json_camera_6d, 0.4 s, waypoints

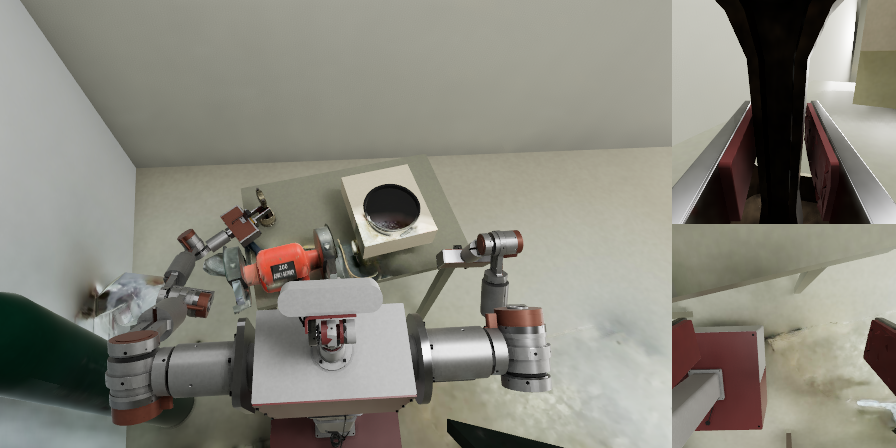R 407 146 1353, -1 30 95, 100 -2 1, 84. L -280 -60 1531, 77 -58 26, 63 66 -41, 22. Camera 1359, 0 -52 -86
{"right": {"position": [0.407, 0.146, 1.353], "rotation": [-0.024, -0.954, 0.300, 1.000, -0.021, 0.014], "gripper": 0.084}, "left": {"position": [-0.280, -0.060, 1.531], "rotation": [-0.062, -0.477, -0.877, 0.630, 0.663, -0.405], "gripper": 0.022}}

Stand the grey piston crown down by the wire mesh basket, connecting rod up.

{"right": {"position": [0.407, 0.146, 1.353], "rotation": [-0.025, -0.954, 0.298, 1.000, -0.022, 0.014], "gripper": 0.084}, "left": {"position": [-0.296, -0.049, 1.525], "rotation": [-0.062, -0.478, -0.876, 0.630, 0.662, -0.406], "gripper": 0.048}}
